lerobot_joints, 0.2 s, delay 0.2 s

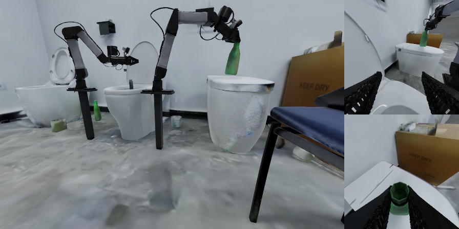R joints -65 106 108 -28 -11 -2, 264 -798 744, 54 -72 -44, -82 -58 -5, 31. L joints -58 83 30 51 2 0, 216 -57 629, 48 -87 -3, -87 -48 0, 81. Camera -867 -641 527, 93 25 -28, 26 -97 0
{"right_j1.pos": -65.2, "right_j2.pos": 106.5, "right_j3.pos": 107.7, "right_j4.pos": -27.8, "right_j5.pos": -10.7, "right_j6.pos": -2.0, "right_grip.pos": 33, "left_j1.pos": -58.2, "left_j2.pos": 82.7, "left_j3.pos": 30.2, "left_j4.pos": 51.3, "left_j5.pos": 2.3, "left_j6.pos": 0.4, "left_grip.pos": 86}

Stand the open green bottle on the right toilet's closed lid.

{"right_j1.pos": -65.9, "right_j2.pos": 108.0, "right_j3.pos": 104.4, "right_j4.pos": -19.4, "right_j5.pos": -9.1, "right_j6.pos": 0.1, "right_grip.pos": 0, "left_j1.pos": -58.2, "left_j2.pos": 82.7, "left_j3.pos": 30.2, "left_j4.pos": 51.4, "left_j5.pos": 2.3, "left_j6.pos": 0.4, "left_grip.pos": 87}
